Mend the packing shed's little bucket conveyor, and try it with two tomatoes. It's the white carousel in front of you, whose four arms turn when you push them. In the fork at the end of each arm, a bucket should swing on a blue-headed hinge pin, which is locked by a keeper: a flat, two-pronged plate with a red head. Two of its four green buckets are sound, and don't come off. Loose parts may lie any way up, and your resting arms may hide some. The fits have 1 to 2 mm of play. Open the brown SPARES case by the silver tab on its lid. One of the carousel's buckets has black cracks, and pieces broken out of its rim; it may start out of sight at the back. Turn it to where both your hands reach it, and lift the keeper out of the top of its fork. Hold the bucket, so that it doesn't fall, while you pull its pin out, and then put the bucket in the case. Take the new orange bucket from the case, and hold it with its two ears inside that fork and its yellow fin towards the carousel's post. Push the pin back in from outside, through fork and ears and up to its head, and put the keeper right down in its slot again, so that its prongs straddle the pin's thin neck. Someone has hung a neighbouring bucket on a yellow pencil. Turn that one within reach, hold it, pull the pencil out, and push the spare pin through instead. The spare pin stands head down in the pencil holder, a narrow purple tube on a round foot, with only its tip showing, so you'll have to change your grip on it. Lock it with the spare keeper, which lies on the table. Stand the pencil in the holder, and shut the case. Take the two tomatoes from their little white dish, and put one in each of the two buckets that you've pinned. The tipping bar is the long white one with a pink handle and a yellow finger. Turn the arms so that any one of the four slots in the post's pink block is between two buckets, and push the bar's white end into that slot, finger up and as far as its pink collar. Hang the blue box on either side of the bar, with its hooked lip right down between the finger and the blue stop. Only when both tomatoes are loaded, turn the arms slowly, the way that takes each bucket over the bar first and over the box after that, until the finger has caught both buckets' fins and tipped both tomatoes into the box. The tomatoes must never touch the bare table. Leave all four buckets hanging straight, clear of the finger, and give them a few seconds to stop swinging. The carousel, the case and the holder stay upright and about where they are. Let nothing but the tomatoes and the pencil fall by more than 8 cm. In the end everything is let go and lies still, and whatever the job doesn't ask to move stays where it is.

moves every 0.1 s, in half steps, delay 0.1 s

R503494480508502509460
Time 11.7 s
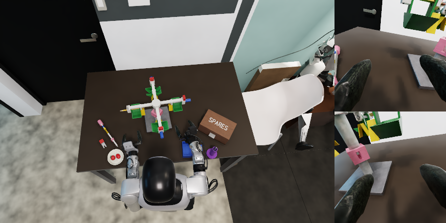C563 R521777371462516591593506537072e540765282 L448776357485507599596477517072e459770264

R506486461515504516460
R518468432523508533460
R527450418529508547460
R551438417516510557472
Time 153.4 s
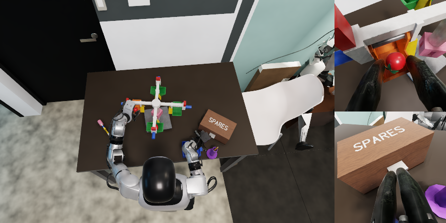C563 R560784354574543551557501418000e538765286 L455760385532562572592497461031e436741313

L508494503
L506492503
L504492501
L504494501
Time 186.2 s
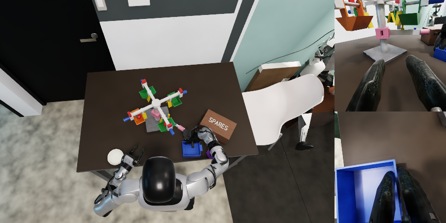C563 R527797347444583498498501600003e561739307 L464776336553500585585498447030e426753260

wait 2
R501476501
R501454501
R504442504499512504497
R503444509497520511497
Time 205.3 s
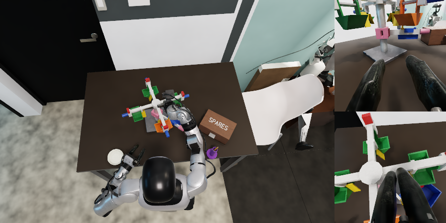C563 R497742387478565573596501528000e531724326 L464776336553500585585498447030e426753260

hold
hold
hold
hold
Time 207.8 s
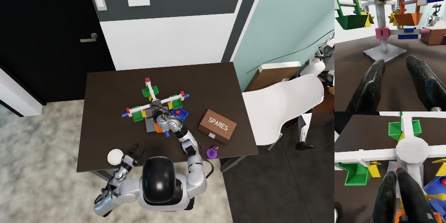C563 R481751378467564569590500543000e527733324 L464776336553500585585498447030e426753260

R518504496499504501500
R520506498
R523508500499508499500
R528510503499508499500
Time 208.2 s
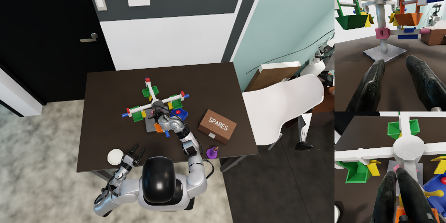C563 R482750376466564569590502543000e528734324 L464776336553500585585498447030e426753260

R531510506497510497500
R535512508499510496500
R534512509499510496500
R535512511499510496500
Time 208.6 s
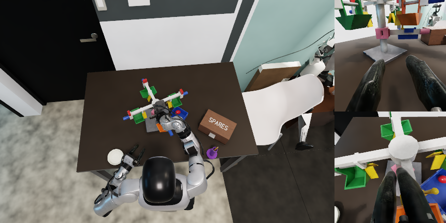C563 R484750377467563570591503541000e529735324 L464776336553500585585498447030e426753260

R535512513499512496500
R535512513497512497500
R534512515497512497500
R535514516497512497500
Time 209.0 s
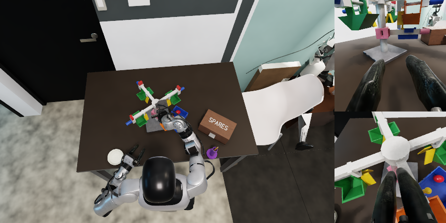C563 R487750378469563571592502539000e530735324 L464776336553500585585498447030e426753260

R535514519499512496500
R539512523500514494500
R542512526499516493500
R543512528500518492500
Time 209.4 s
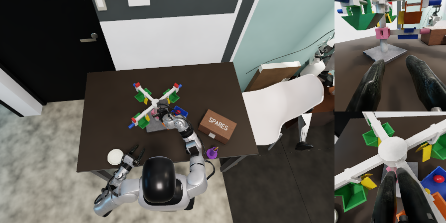C563 R488750379468564570592504539000e531734324 L464776336553500585585498447030e426753260

R542510529500516494500
R538510528500514494500
R536508529501514496500
R536506532503516494500
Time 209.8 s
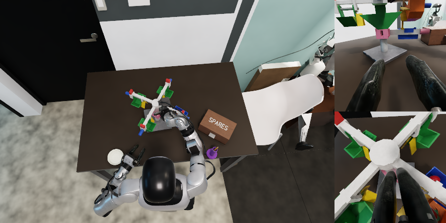C563 R490751381470565570593504537000e532733324 L464776336553500585585498447030e426753260

R535504533503516494500
R533504532503516494500
R531504532501514496500
R528504532501512496500
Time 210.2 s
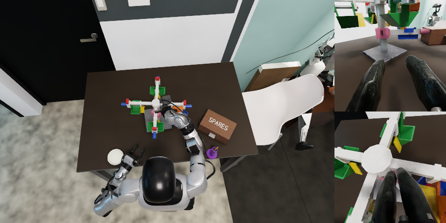C563 R492751385473565571594503533000e532731325 L464776336553500585585498447030e426753260

R525504532503510497500
R516500529504508499500
R509494527506506500500
R508488523504506499500
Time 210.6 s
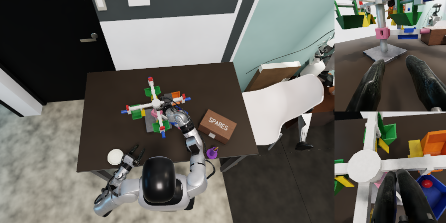C563 R495753388476567571595502530000e531729326 L464776336553500585585498447030e426753260

R505484520506506500500
R507468507506504500500
R509452497506504500500
R506436489507504502500
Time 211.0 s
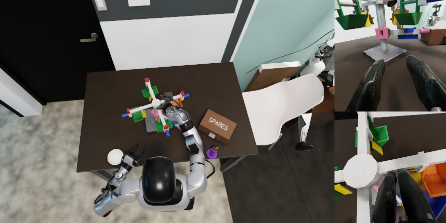C563 R496752389479568570596501529000e530726326 L464776336553500585585498447030e426753260

R502428484507502504500
R499458484
R502484490
hold
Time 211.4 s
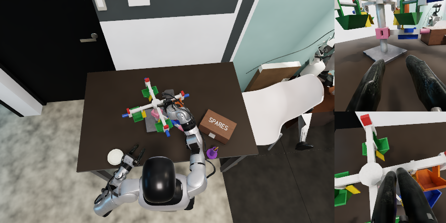C563 R497742388479565573596501527000e531724326 L464776336553500585585498447030e426753260

hold
hold
hold
hold
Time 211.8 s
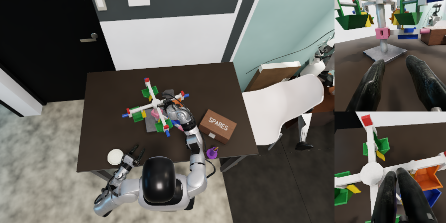C563 R497741388479564573596501527000e531724326 L464776336553500585585498447030e426753260

hold
hold
hold
hold
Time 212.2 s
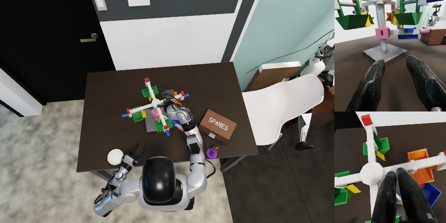C563 R497742388479565573596501527000e531724326 L464776336553500585585498447030e426753260

hold
hold
hold
hold
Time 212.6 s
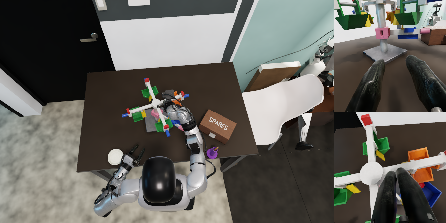C563 R497742388479565573596501527000e531724326 L464776336553500585585498447030e426753260

hold
hold
hold
hold
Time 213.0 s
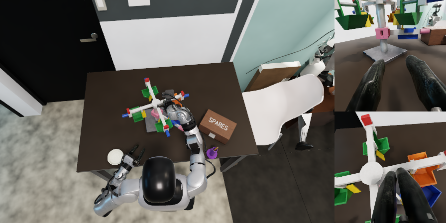C563 R497742388479565573596501527000e531724326 L464776336553500585585498447030e426753260

hold
hold
hold
hold
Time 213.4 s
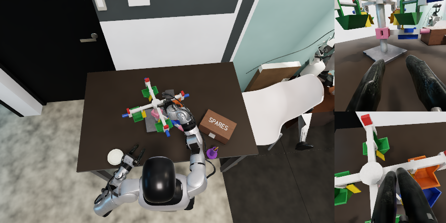C563 R497742388479565573596501527000e531724326 L464776336553500585585498447030e426753260

hold
hold
hold
hold
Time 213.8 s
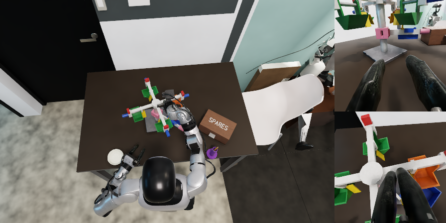C563 R497742388479565573596501527000e531724326 L464776336553500585585498447030e426753260

hold
hold
hold
R519504493503496503540
R537506486508492506540
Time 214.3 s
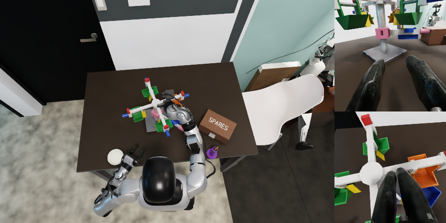C563 R497742387479565573596501527005e533726326 L464776336553500585585498447030e426753260

R566514473522490515530
R577514459534488520510
R584510441546486516500
R580496428555484511500
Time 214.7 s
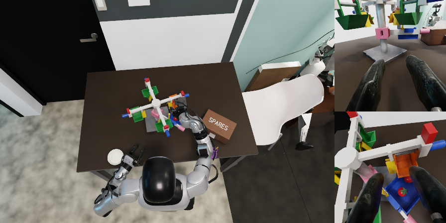C563 R514751381471554579595505531039e549739314 L464776336553500585585498447030e426753260

R575488414554494507500
R570478405548502506500
R563472398539504506500
R568472395531504503500
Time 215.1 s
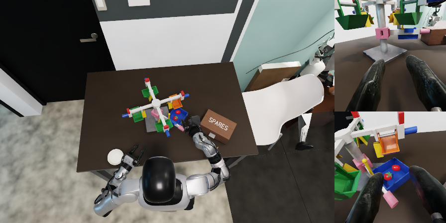C563 R528755363469536588595502532039e564747288 L464776336553500585585498447030e426753260

R563468401521502502500
R560464406517500500500
R546466430513500499500
R536472448510502499500
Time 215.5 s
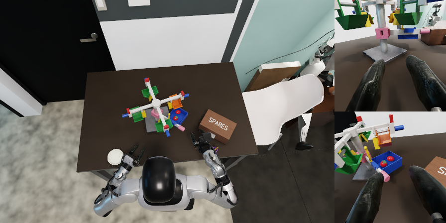C563 R537754347469530590595502532039e567746266 L464776336553500585585498447030e426753260

R520478475507502499500
R513490487e500484480
R507496499e504488493
R506502497
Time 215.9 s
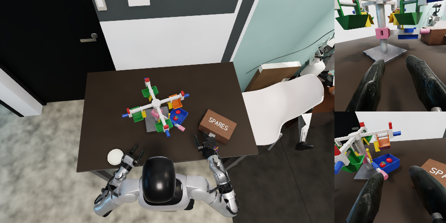C563 R540750343469526592595499532039e566743258 L464776336553500585585498447030e426753260

R507508496
R509508497
R506506500
R504504499
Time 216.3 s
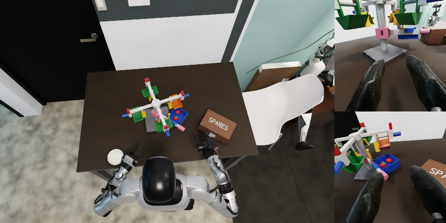C563 R540750343470526592595500531039e566742258 L464776336553500585585498447030e426753260

hold
hold
hold
hold
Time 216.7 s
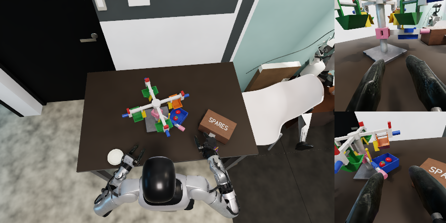C563 R540750343470527592595500531039e566742258 L464776336553500585585498447030e426753260

hold
hold
hold
hold
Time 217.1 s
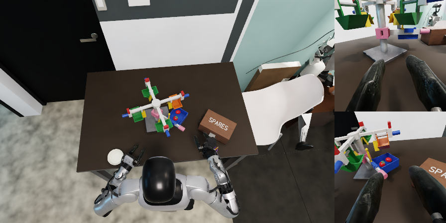C563 R540750343470527592595500531039e566742258 L464776336553500585585498447030e426753260

hold
hold
hold
hold
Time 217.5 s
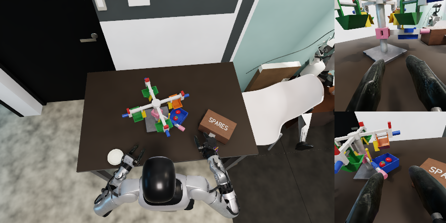C563 R540750343470527592595500531039e566742258 L464776336553500585585498447030e426753260

hold
hold
hold
hold
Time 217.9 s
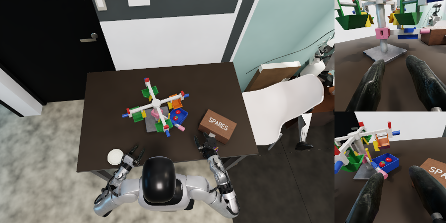C563 R540750343470527592595500531039e566742258 L464776336553500585585498447030e426753260

hold
hold
hold
hold
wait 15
done
